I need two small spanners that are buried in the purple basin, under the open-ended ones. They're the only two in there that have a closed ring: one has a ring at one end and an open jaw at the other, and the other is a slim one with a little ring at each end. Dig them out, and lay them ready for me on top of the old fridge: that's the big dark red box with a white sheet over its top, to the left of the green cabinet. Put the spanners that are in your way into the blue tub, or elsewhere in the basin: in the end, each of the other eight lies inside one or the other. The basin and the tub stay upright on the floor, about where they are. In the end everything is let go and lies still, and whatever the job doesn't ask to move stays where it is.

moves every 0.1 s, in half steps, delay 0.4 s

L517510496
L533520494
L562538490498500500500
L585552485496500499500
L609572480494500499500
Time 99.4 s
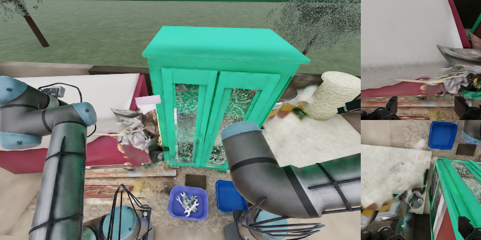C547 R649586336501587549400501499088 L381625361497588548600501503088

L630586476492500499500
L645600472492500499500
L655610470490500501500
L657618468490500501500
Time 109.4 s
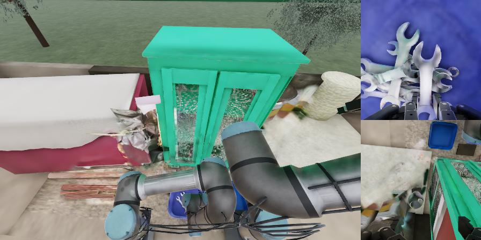C547 R649586336501587549400501499088 L519826305468595495567519428028

L530374502501488492490
L544374502504474484490
L560396502508454473490
L570416503513438465490
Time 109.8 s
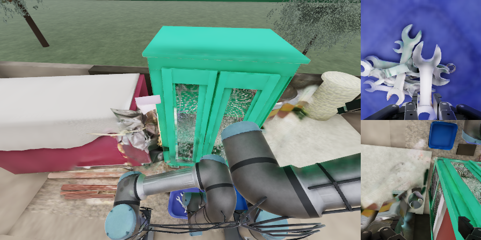C547 R649586336501587549400501499088 L520816305468595495567519428028

L580438504517428460490
L586454505520422456490
L582468504519430462490
L576476504518440468490
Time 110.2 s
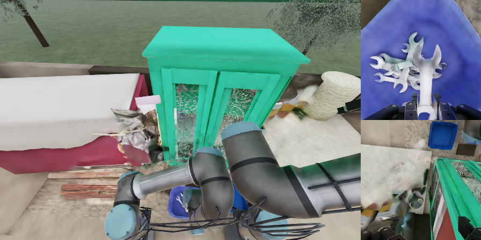C547 R649586336501587549400501499088 L526803305478597493579514441028

L556484503513458477490
L536490503508474487490
L518494500505486493490
L508496501502492496490
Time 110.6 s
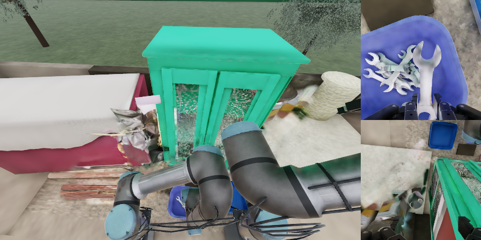C547 R649586336501587549400501499088 L535799305494600497593505465028

hold
hold
hold
hold
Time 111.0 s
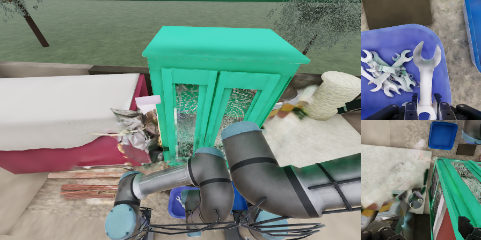C547 R649586336501587549400501499088 L540798306500600500597500475028

L516502504496496501490
L533504508494494501490
L562506516490484501490
L586506521486478500490
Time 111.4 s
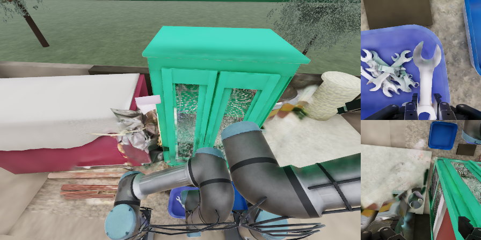C547 R649586336501587549400501499088 L540798306500600500597500476028

L615508529480464499490
L635510533474454501490
L654514538466444498490
L666518541462436497490
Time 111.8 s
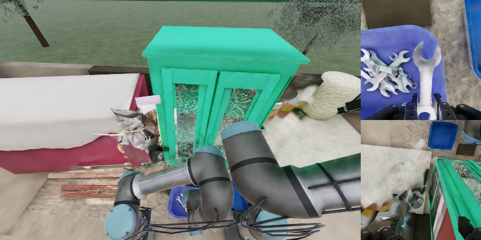C547 R649586336501587549400501499088 L544799307499600497598500480028

L674522544459430493490
L679524547459428491490
L672526546461432489490
L664528543465438487490
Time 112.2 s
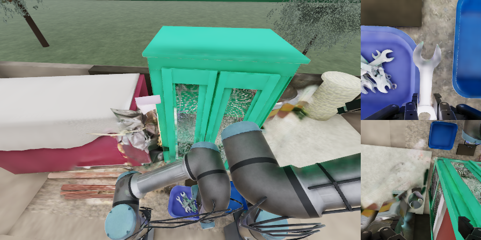C547 R649586336501587549400501499088 L563801311502599484600498504028

L644526539471450488490
L627524534477458491490
L601520529485472492490
L582518523491482495490
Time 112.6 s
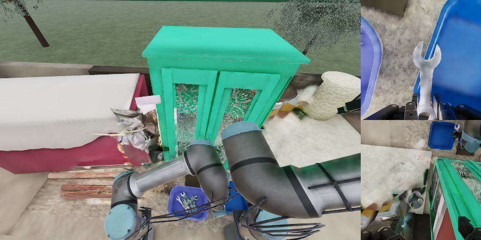C547 R649586336501587549400501499088 L584804316513595471594497533028

L556512517494490497490
L535508511496494499490
L519504507
L510502503
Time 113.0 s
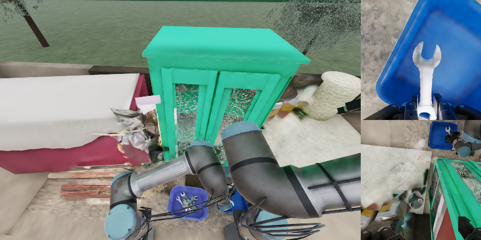C547 R649586336501587549400501499088 L596806320521592466589497545028

L506500503
hold
hold
hold
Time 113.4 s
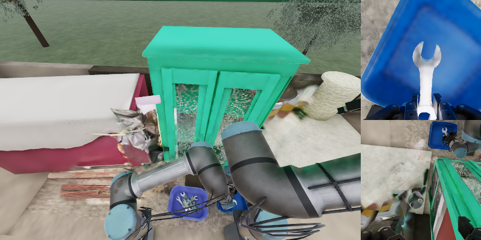C547 R649586336501587549400501499088 L600807321522591466588497548028

hold
hold
hold
L498514504
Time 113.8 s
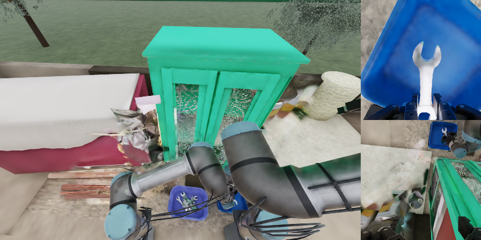C547 R649586336501587549400501499088 L601807321522591465588497548028

L499528510
L501550508
L503568506
L506584499
L507596493
L507594491
L510588487
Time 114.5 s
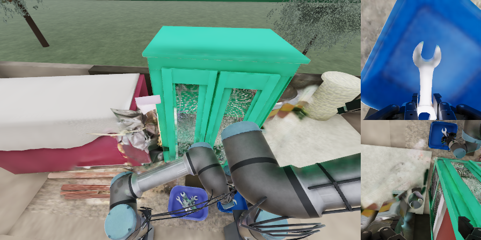C547 R649586336501587549400501499088 L601813322522591465588497548028

L507572489
L507558491
L505540493500500498517
L503524494500500498517
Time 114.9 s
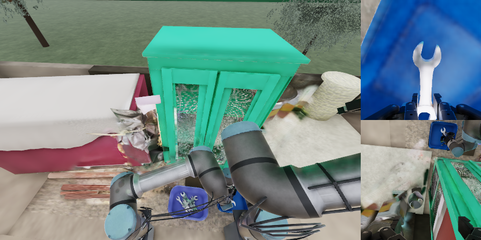C547 R649586336501587549400501499088 L602824321522591465588497548028

L502514496500500500517
L502506498500500500517
L502502498500500500512
hold
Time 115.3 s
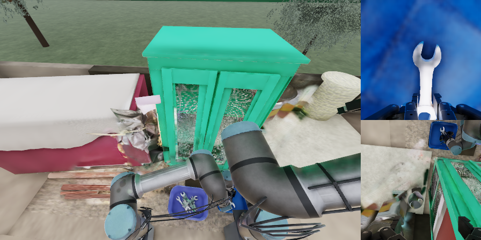C547 R649586336501587549400501499088 L602829320522591465588497548030

hold
hold
hold
hold
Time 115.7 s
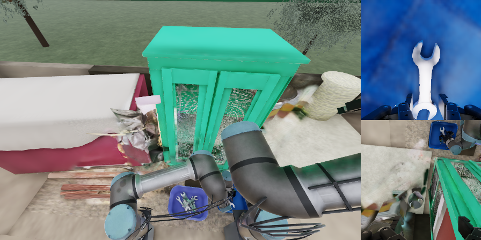C547 R649586336501587549400501499088 L602829320522591465588497548045

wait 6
L495482507
L490462515
L481432526
L475404537
L450388542
L430378543
L394390537
L365404529
L340424520500504500500
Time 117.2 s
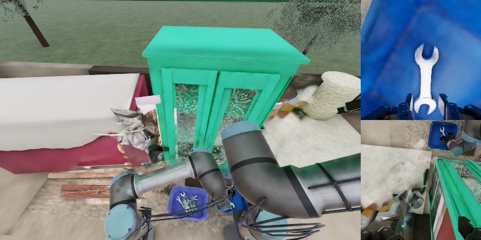C547 R649586336501587549400501499088 L600822323522591465588497548045

L323438514502508500500
L334454507504532501500
L350466505506556501500
L373476502508578501500
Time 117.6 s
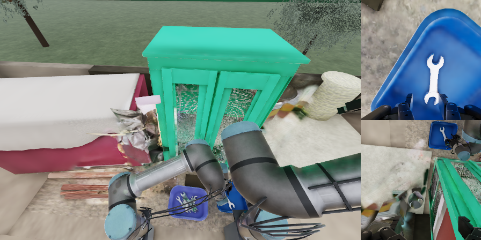C547 R649586336501587549400501499088 L584808328522591465588497547045

L389484502510592501500
L401488499510600499500
L409490500512604500500
L415492499510606497500
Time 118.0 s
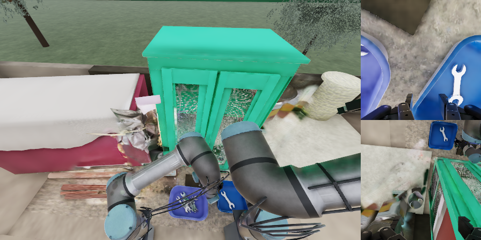C547 R649586336501587549400501499088 L565804328514592464596497529045

L421494500510606497500
L426494499510606497500
L428496499511606495500
L430496499509606493500
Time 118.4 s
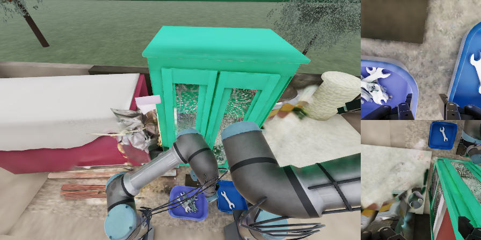C547 R649586336501587549400501499088 L555803328501594465600496492045

L432498499509606493500
L432498499507606491500
L434500500507606491500
L434500500507606491500
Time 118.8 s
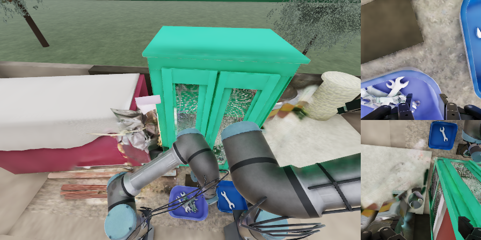C547 R649586336501587549400501499088 L546803328488595472586496450045

L434500500505606489500
L434500500504606488500
L434500500504606488500
L434500500502606488500
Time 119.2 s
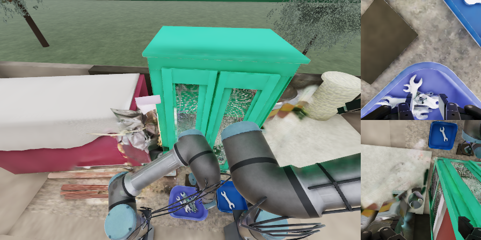C547 R649586336501587549400501499088 L537803328481597482556495417045

L432502499502606488500
L428504499500606488500
L424508496497606490500
L418514496495606489500
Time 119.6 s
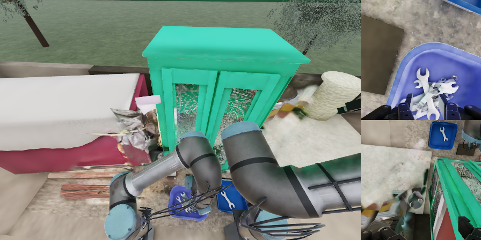C547 R649586336501587549400501499088 L529803328481598492515495401045

L416518495495604491500
L420522496495592491500
L426526497495580493500
L446520497497556496500
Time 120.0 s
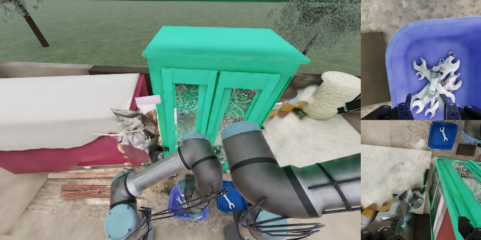C547 R649586336501587549400501499088 L520804328484599500470495405045

L464514499498536498500
L480508499498520500500
L490504501500510500500
L494502499
